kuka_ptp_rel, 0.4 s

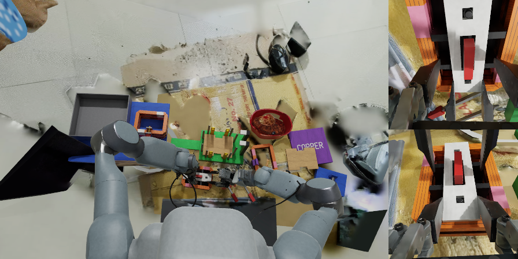R joints -20 56 -82 58 43 30 -22, 333 -43 48, 7 82 -57, 100 -8 0, 39. L joints -10 -77 112 -80 119 -18 -7, 335 8 58, -3 -26 -96, 99 -11 0, 60. Camera 71 31 1518, 33 1 -95, 6 -100 1

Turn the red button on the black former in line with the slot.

R: PTP_REL {A1 -1.34, A2 -0.47, A3 2.96, A4 -0.13, A5 -1.74, A6 -0.63, A7 -1.13}
R: GRIP(55.8)
L: PTP_REL {A1 2.35, A2 1.36, A3 -2.62, A4 1.00, A5 1.63, A6 -1.54, A7 0.06}
L: GRIP(19.5)
